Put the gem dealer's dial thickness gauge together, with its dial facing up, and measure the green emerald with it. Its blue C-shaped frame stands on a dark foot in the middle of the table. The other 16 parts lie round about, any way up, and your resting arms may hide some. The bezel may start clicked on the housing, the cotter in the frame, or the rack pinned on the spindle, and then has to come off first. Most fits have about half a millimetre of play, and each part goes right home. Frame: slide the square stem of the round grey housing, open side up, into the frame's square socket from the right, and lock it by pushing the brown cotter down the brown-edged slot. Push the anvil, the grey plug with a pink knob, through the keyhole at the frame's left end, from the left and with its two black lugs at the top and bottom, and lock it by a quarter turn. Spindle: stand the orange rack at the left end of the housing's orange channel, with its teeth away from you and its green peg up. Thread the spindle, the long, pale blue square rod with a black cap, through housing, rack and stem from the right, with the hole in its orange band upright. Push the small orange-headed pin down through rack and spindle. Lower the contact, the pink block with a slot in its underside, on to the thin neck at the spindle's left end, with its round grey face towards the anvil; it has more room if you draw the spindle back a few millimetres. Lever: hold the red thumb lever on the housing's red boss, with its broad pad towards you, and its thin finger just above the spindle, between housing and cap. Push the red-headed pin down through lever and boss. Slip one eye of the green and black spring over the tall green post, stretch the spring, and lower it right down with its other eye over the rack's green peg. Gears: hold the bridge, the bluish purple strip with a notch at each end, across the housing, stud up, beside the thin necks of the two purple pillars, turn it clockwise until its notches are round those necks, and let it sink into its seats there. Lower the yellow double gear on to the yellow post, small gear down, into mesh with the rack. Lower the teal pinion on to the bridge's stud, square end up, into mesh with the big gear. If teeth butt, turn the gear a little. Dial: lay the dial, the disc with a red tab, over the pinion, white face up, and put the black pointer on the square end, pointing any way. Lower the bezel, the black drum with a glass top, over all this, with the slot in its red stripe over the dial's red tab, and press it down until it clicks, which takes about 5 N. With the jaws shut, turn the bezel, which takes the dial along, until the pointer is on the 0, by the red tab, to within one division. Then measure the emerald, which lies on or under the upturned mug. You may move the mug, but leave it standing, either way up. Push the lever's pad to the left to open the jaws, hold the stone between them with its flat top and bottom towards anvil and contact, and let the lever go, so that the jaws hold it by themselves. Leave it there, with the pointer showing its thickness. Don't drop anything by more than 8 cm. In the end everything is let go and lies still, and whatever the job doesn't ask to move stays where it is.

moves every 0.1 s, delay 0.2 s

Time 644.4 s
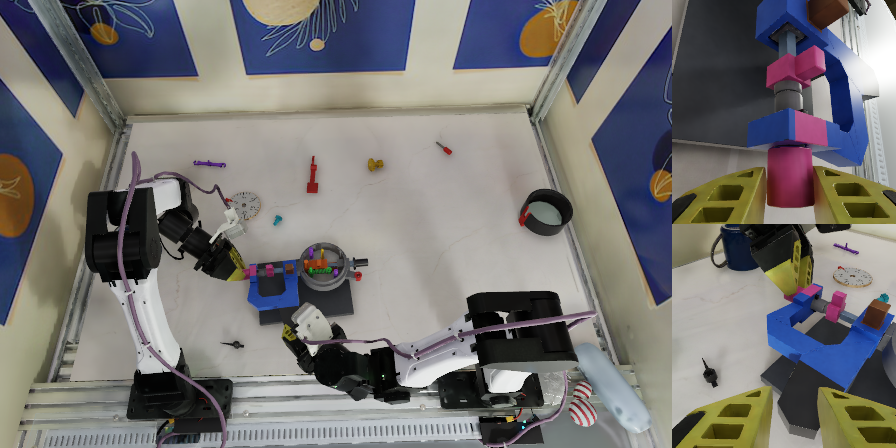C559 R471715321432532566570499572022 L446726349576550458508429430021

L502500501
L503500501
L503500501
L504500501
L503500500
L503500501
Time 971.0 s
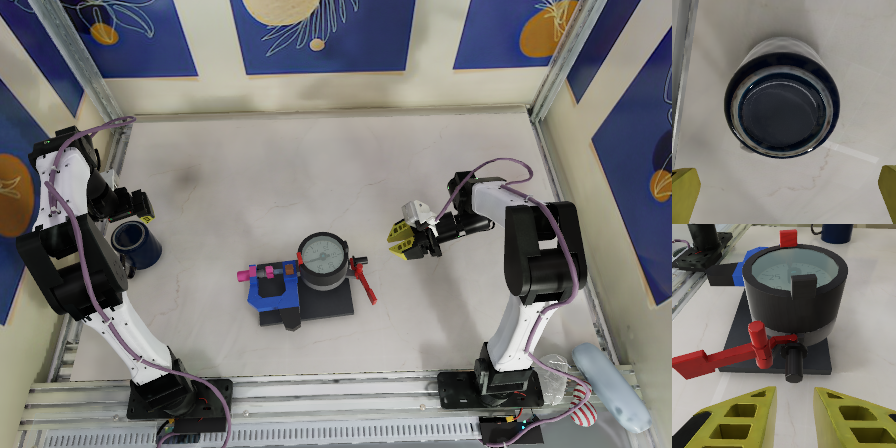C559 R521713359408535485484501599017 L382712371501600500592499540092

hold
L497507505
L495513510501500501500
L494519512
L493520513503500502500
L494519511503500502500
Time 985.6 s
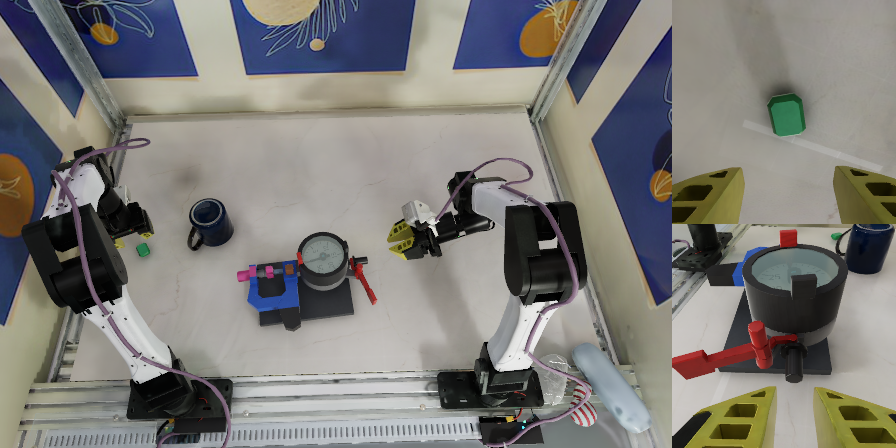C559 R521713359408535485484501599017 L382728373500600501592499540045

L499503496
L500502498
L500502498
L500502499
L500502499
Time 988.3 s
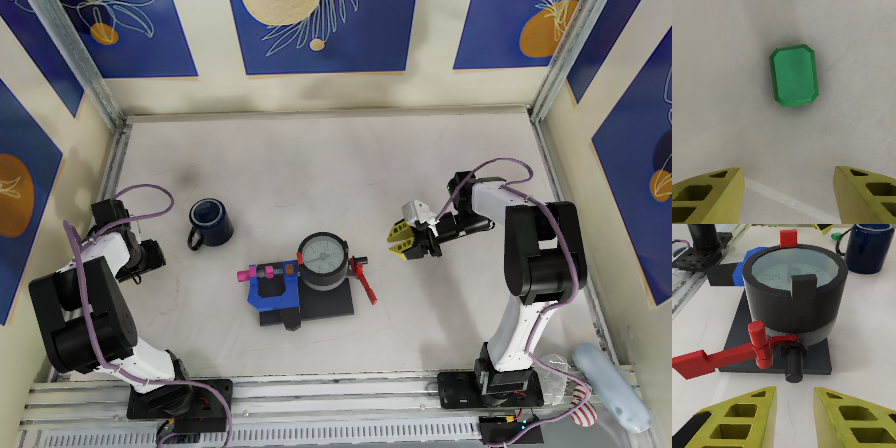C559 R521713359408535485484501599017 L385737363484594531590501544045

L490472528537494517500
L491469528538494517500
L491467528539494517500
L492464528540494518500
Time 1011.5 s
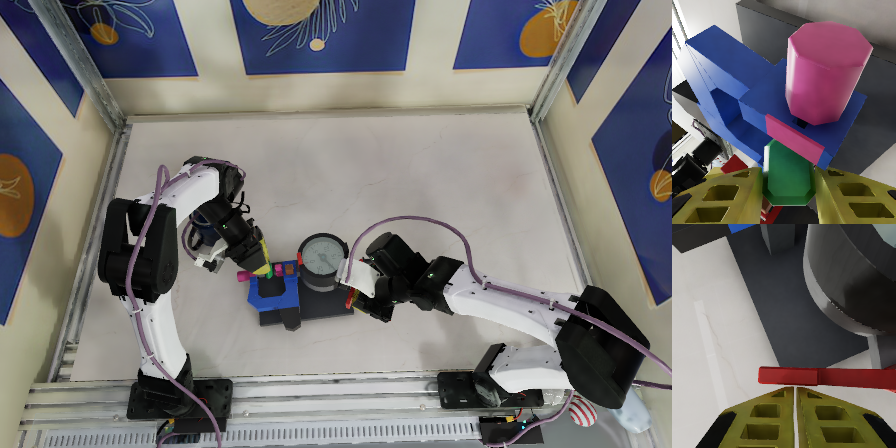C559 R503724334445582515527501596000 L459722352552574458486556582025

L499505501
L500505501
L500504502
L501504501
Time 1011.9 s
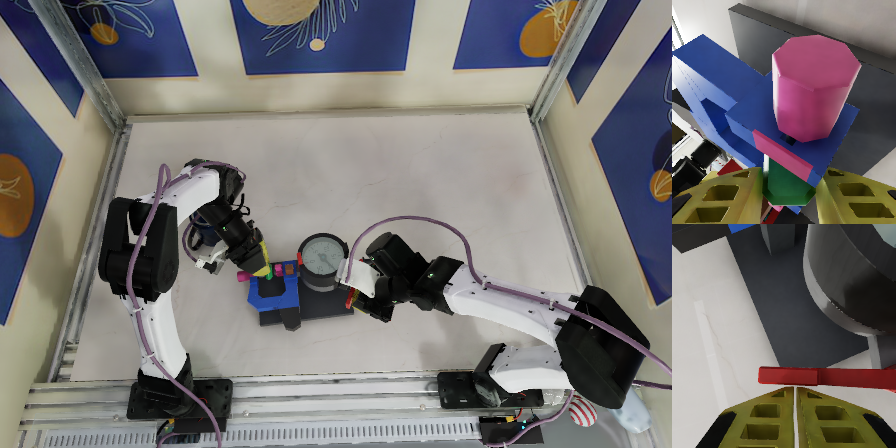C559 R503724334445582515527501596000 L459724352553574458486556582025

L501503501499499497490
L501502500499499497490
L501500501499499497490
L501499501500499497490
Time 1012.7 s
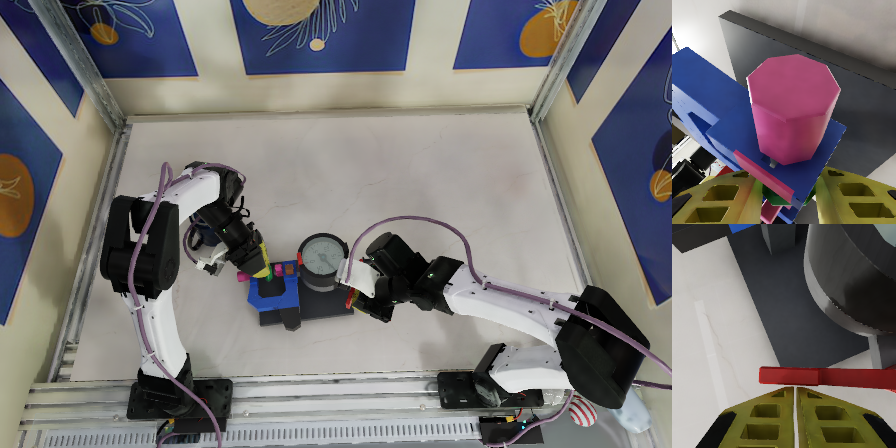C559 R503724334445582515527501596000 L458726352553574458487556582025

L502498500
hold
hold
hold
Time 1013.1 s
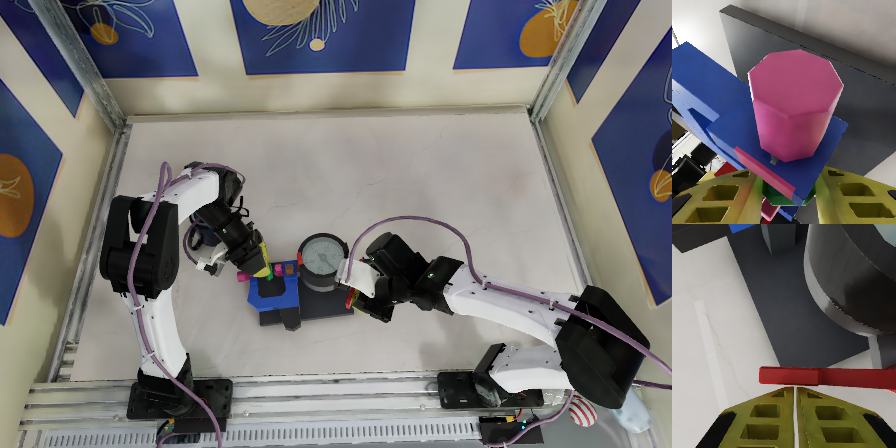C559 R503724334445582515527501596000 L459726352555573458487557581025

hold
R501500499500498499500 L499500499500500500490
R502500498500495499500 L498500499500500499490
R503500498500494499500 L498500499
R504499499500494500500 L497500499
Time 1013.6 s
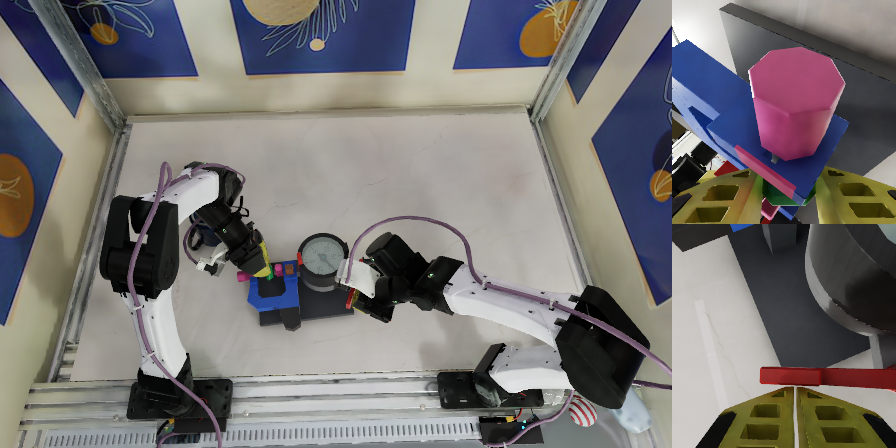C559 R504724334445582514526501596000 L459726352555572458487557581025

R505499501500494500500 L497500498
R505498502501495500500 L497500498500501499490
R506498503501495500500 L498500497
R506498503501495500500 L499500497
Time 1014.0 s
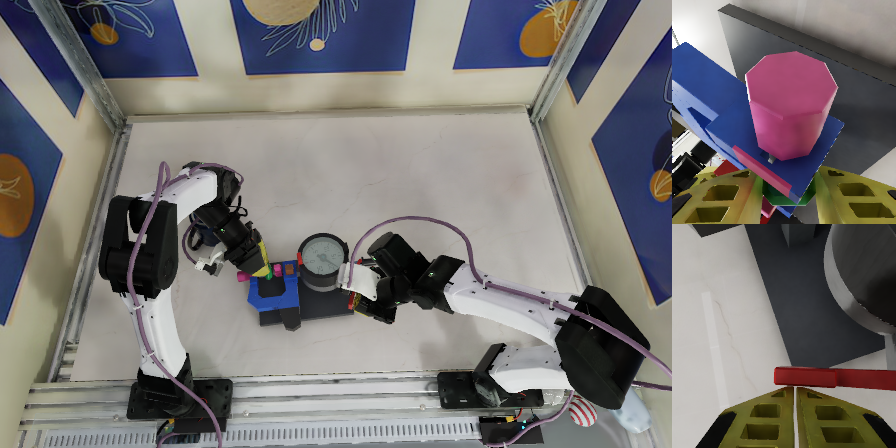C559 R504725332444582510519502598000 L458726352556572459487557581025

R506498503500496500500 L499500497
R506498503500496500500 L499500497
R506498503501496500500 L499500497
R506497503501496500500 L499500498
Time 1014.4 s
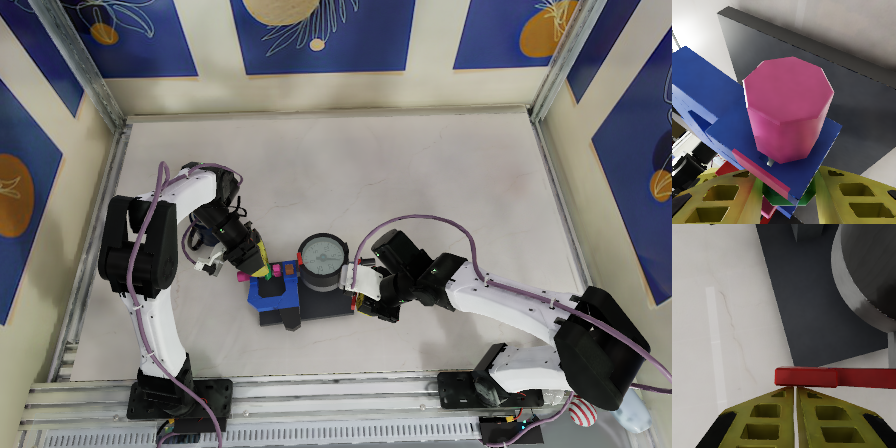C559 R506725332444582507514501599000 L458726352556572459488556582025

R506497505501497500500
R506497506
R505497506
R504498504
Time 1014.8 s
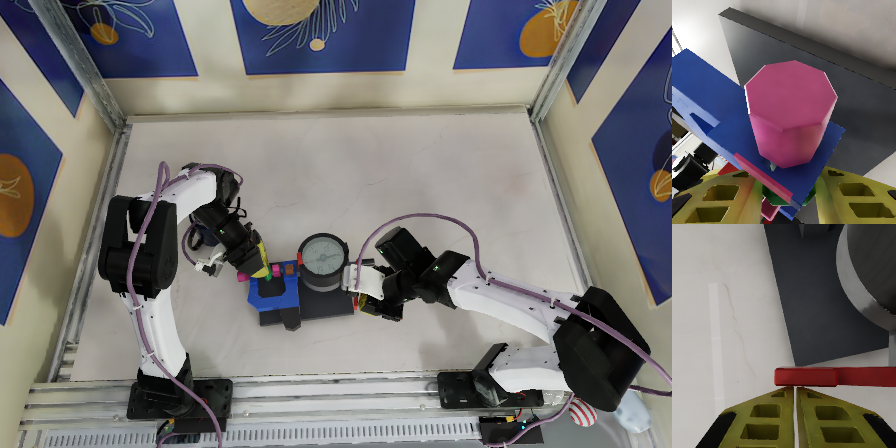C559 R507725332443582504509501600000 L458726352556572458488557582025

R503498504
R503498504
R503498504
R502497503
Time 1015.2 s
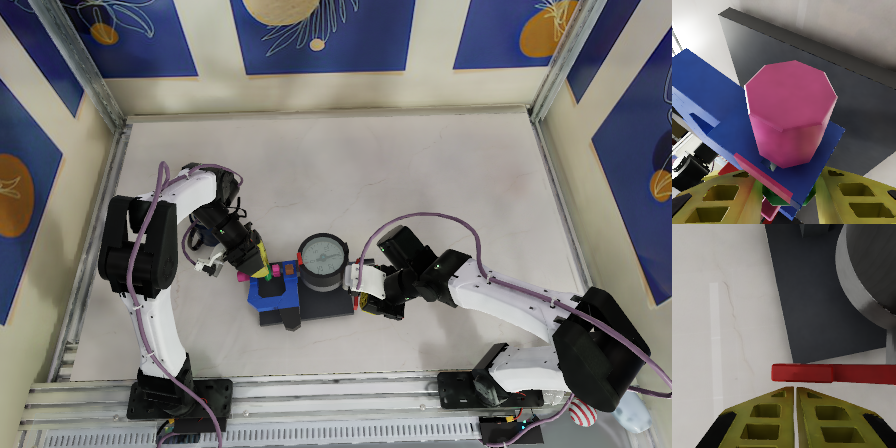C559 R507725332443582504508501600000 L458726352556572458488556582025

R501498502
R500499501
hold
hold
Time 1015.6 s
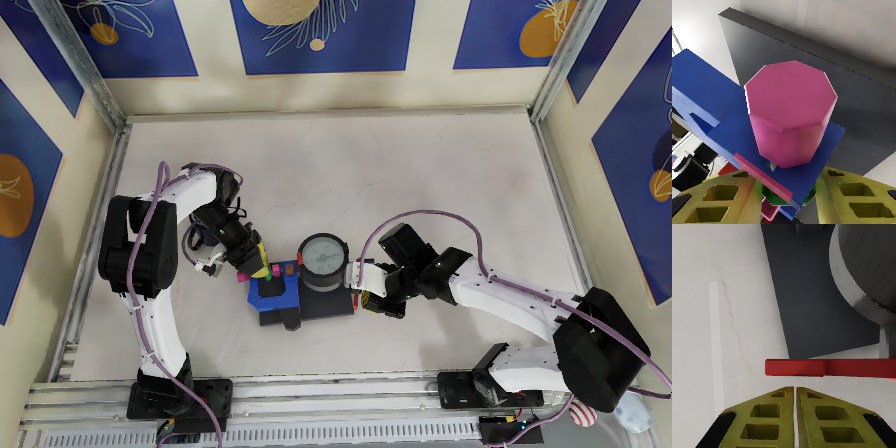C559 R508724333443582504509501600000 L458726352556572458488556582025

L500500500500500500505
hold
L500500500500500500508
hold
L500500500500500500514
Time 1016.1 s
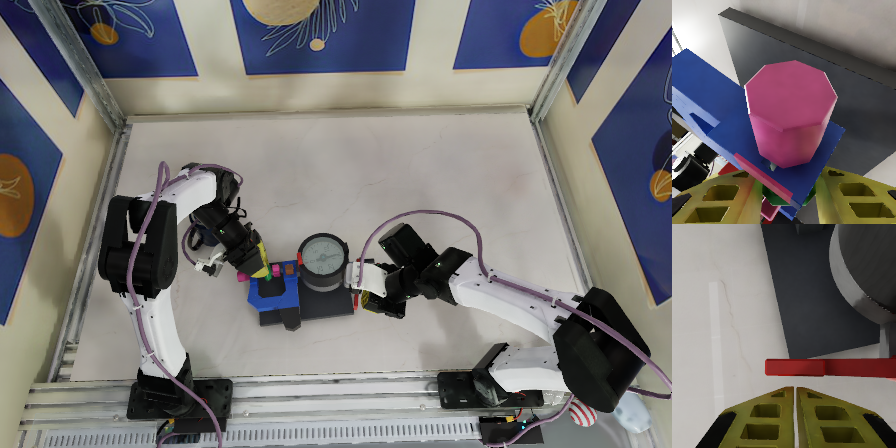C559 R508724333443582504509501600000 L458726352556572458488556582025

hold
L500500500500500500495
L502501500501501500487
L502501500501501500493
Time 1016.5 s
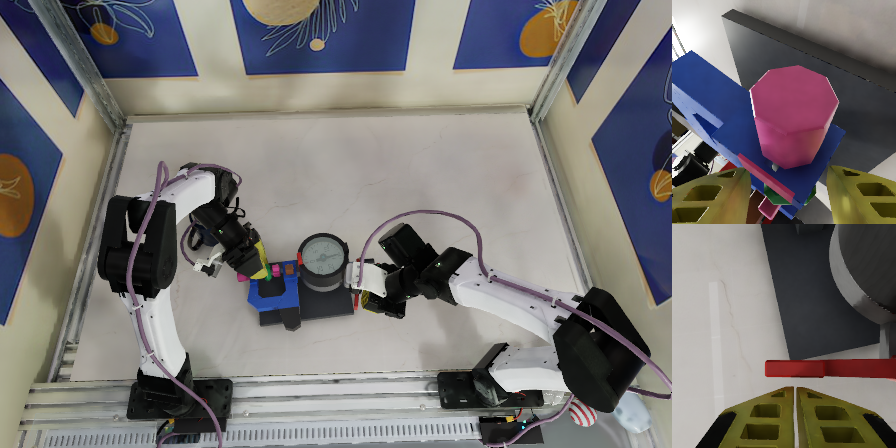C559 R508724333443582504509501600000 L458726352556571458488557581035

L502501501
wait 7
L500501501501500500509
L500500501501500500509
L500501501501500500506
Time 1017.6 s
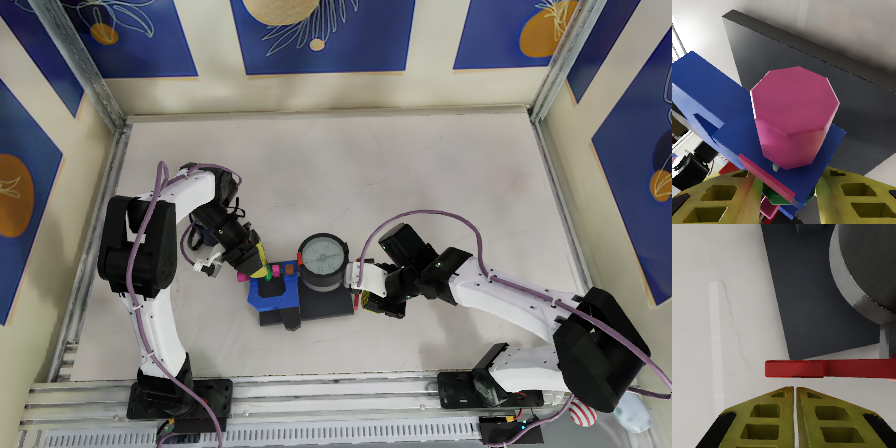C559 R508724333443582504509501600000 L458726352556571458488557581028

hold
hold
hold
hold
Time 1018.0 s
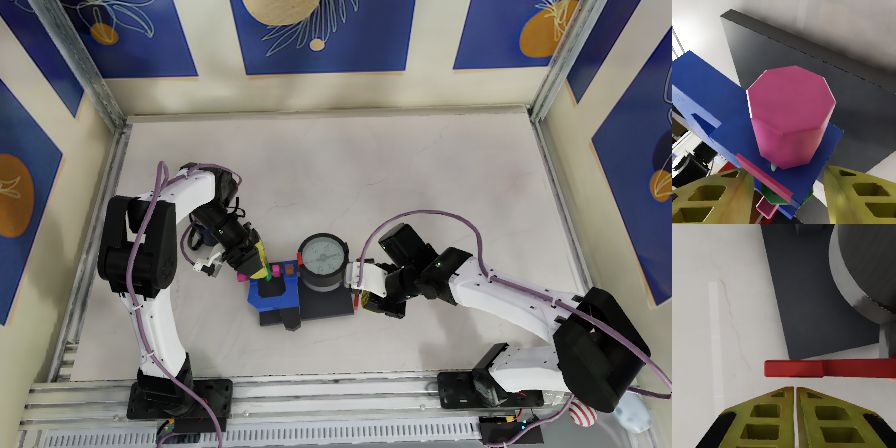C559 R508724333443582504509501600000 L458726352556571459488557581035

hold
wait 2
R508497498499498499500 L499496500499500500505
R515496496498497499500 L498493501498500500505
R520483499499498500500 L497489502
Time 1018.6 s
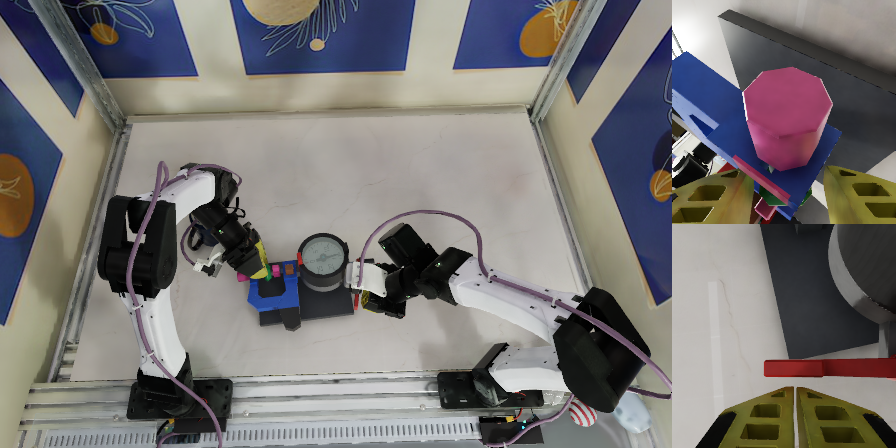C559 R508724333443582504509501600000 L458726352556572459488557581036

R520472499499499501500 L496486504
R523466498498498501500 L496482505
R527467494496496501500 L494481506497501501500
R522483488494495499500 L494485503497501501500
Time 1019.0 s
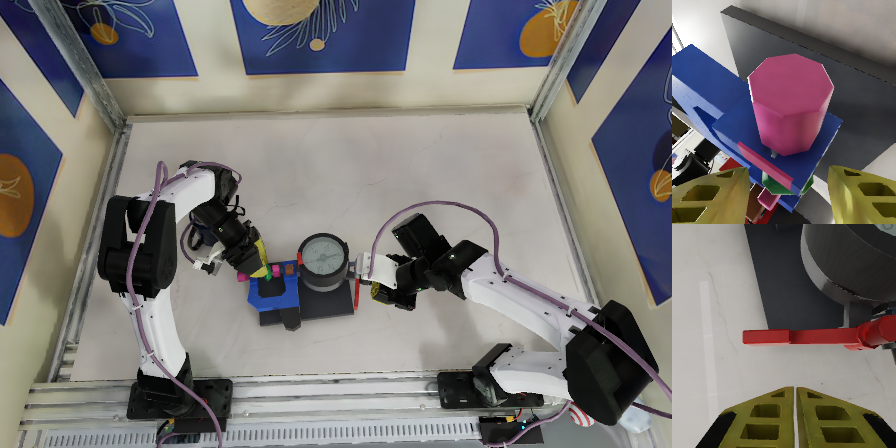C559 R513718337443582509512497599000 L458724353556572459488556582039

R526489485493494499529 L491483507499501500507
R530490486493494499529 L489480510502501500507
R528489489494495500519 L490481511
R528485490495494501532 L488482507507504499500
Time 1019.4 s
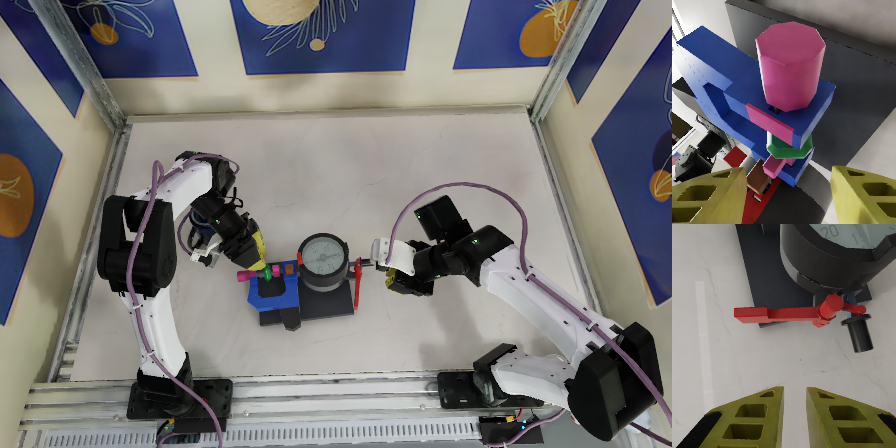C559 R521710339444582510513496599019 L457720355556572460489555583044

R528485488494493502532 L486482500511507499500
R524487488494494502516 L486484499511507499500
R512494485493493502500 L484479498516508498506
R500501481492492502500 L483478496519509498506
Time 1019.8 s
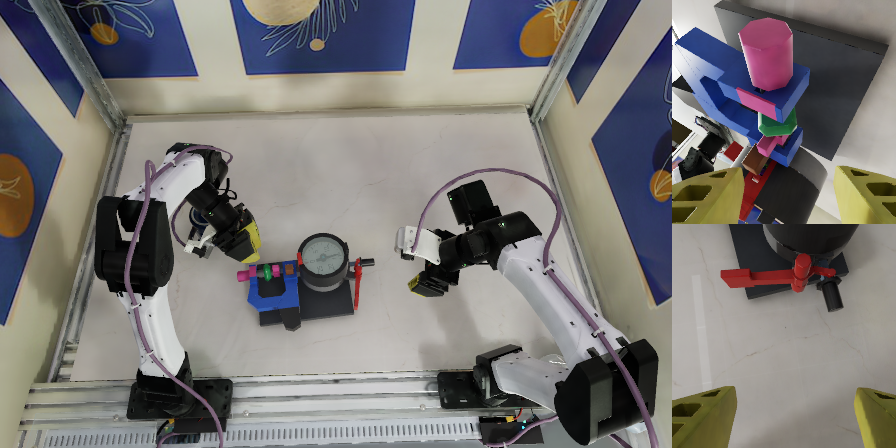C559 R532704343445582513515495599059 L454717359556575463493548587045

R496504482491494503500 L481478495522511497510
R496504485492496503500 L481479498525512497507
R496504488492497503500 L483482501525512497510
R495504488493497503500 L485485503524511498506
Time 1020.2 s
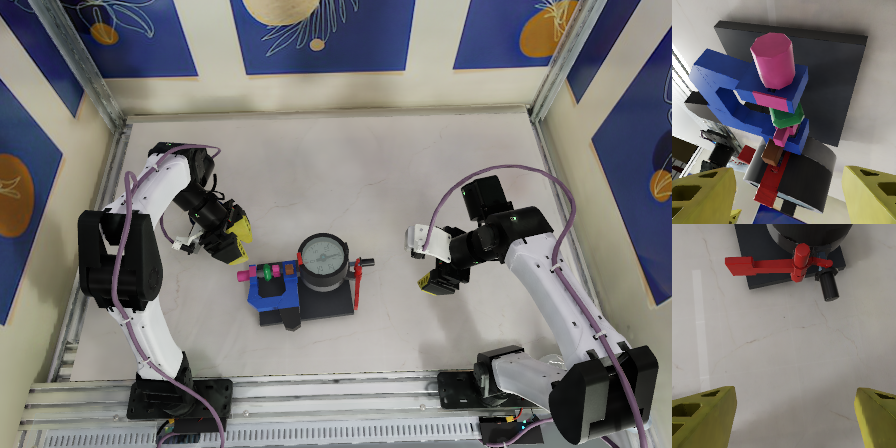C559 R535702342445583511511494599060 L449712357555578471501534594055

R496503490494498502500 L487488504521509498500
R498502493496498502500 L490491505516507499500
R499502495497499501500 L491491505515506499507
R499502497 L492491505515506499507
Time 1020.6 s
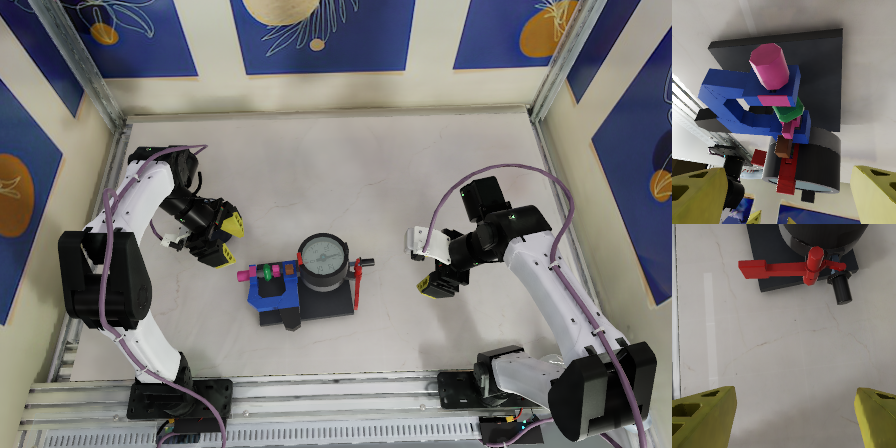C559 R534703340443582507509498600060 L446708356555581480510517598063

L491489504516506499500
L490488505516505499500
L491489505515505499500
L494492505512504499500
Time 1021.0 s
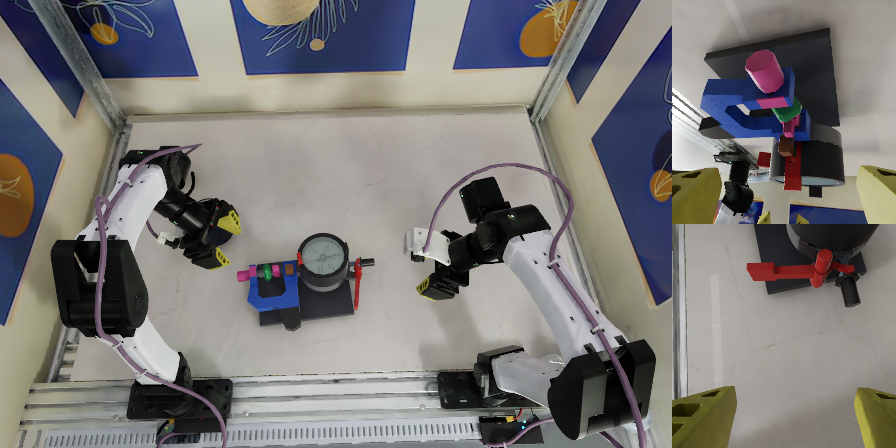C559 R534703339442582504508501600060 L444707356556582486516506599069

L496494505509503500500
L497494506507501500500
L497494506507501500500
L498494506507500500500
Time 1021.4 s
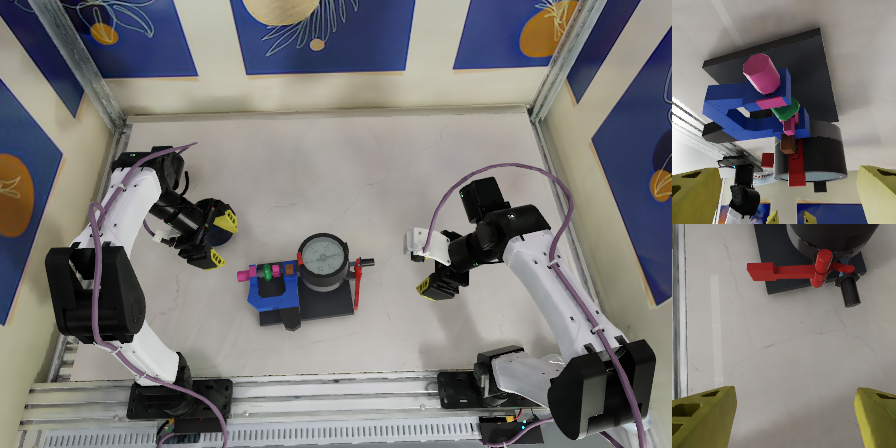C559 R534703339442582504508501600060 L442706356556582489519501598069

L498495505506500500500
L499496503504500500500
L499499502
hold
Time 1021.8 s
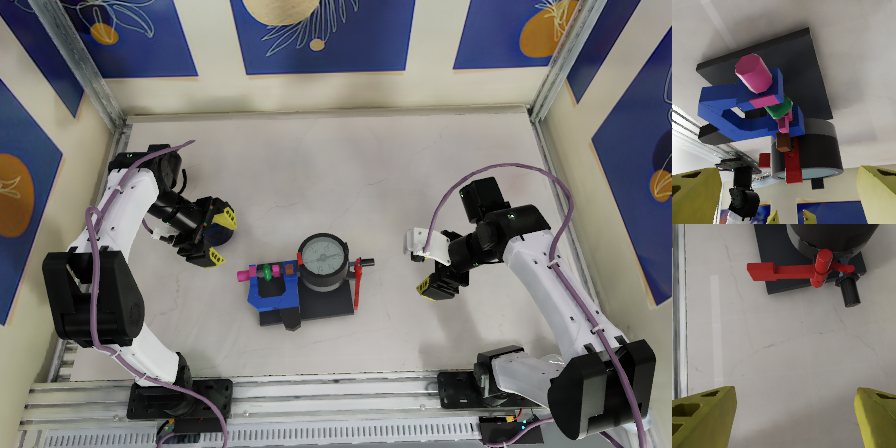C559 R534703339442582504508501600060 L442704357556583493519495598069

hold
hold
hold
hold
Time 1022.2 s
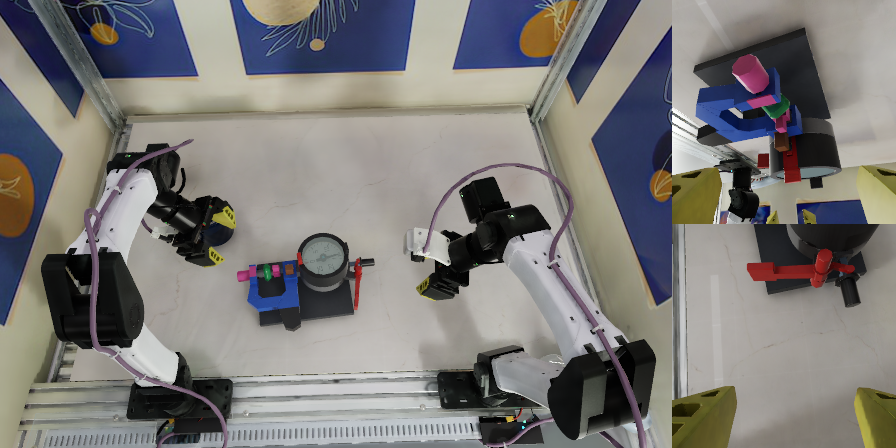C559 R534703338442582504508501600060 L442704358556583494520494598069

hold
hold
hold
hold
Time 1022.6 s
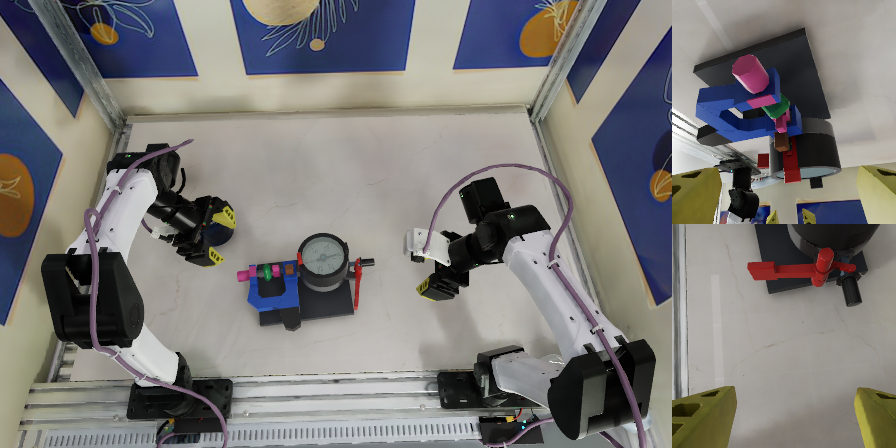C559 R534703338442582504508501600060 L442704358556583494520494598069

hold
hold
hold
hold
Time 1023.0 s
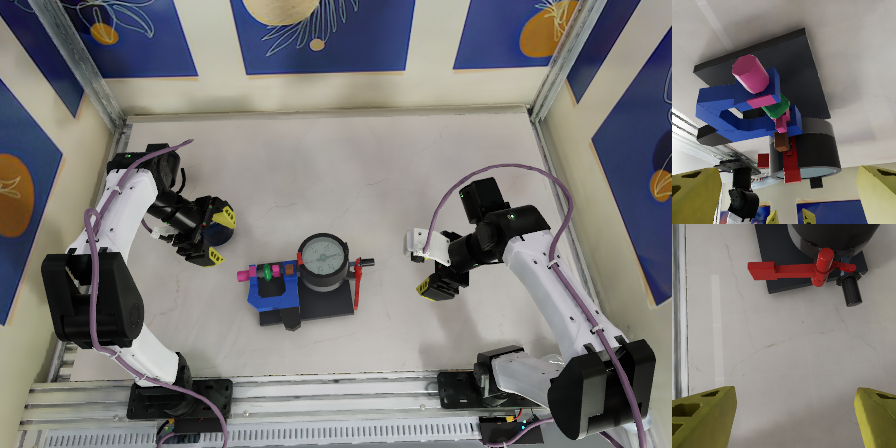C559 R534703338442582504508501600060 L442704358556583494520494598069

hold
hold
hold
hold
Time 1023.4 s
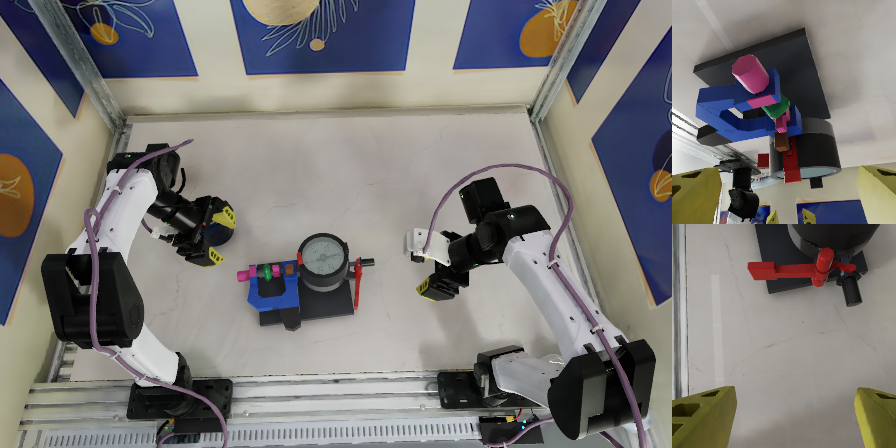C559 R534703338442582504508501600060 L442704358556583494520494598069

done
